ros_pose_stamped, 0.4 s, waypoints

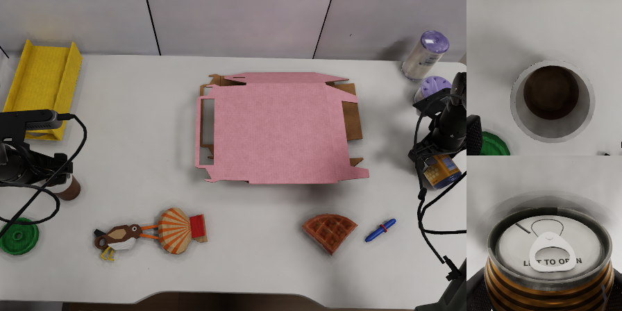R 367 -445 35, -20 -9 -98, 43 -90 -1, 64. L 293 361 139, 26 0 -97, 2 -100 0, 86. Camera 10 5 863, 40 -1 -91, 0 -100 1
right_pose: {position: {x: 0.3670, y: -0.4446, z: 0.0347}, orientation: {x: 0.969, y: 0.221, z: -0.108, w: 0.022}}
right_gripper: {position: 0.0640}
left_pose: {position: {x: 0.2928, y: 0.3615, z: 0.1389}, orientation: {x: -0.991, y: -0.012, z: -0.130, w: 0.000}}
left_gripper: {position: 0.0861}

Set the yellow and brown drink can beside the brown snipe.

right_pose: {position: {x: 0.3832, y: -0.4214, z: 0.0777}, orientation: {x: 0.970, y: 0.235, z: -0.050, w: 0.038}}
right_gripper: {position: 0.0517}
left_pose: {position: {x: 0.2927, y: 0.3615, z: 0.1389}, orientation: {x: -0.991, y: -0.012, z: -0.130, w: 0.001}}
left_gripper: {position: 0.0851}
